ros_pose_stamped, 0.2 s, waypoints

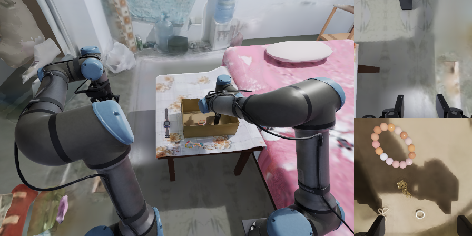R 654 -248 26, -1 0 -100, 93 -38 -1, 87. L 577 359 242, -26 0 -97, 1 100 0, 44. Camera -109 42 909, 68 -3 -74, -8 -100 -3
right_pose: {position: {x: 0.6537, y: -0.2476, z: 0.0257}, orientation: {x: -0.830, y: -0.558, z: 0.002, w: 0.003}}
right_gripper: {position: 0.0869}
left_pose: {position: {x: 0.5770, y: 0.3591, z: 0.2419}, orientation: {x: -0.003, y: -0.991, z: 0.001, w: 0.130}}
left_gripper: {position: 0.0442}

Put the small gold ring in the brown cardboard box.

right_pose: {position: {x: 0.6543, y: -0.2493, z: 0.0382}, orientation: {x: -0.830, y: -0.558, z: 0.002, w: 0.003}}
right_gripper: {position: 0.0873}
left_pose: {position: {x: 0.5770, y: 0.3591, z: 0.2420}, orientation: {x: -0.003, y: -0.991, z: 0.001, w: 0.130}}
left_gripper: {position: 0.0450}
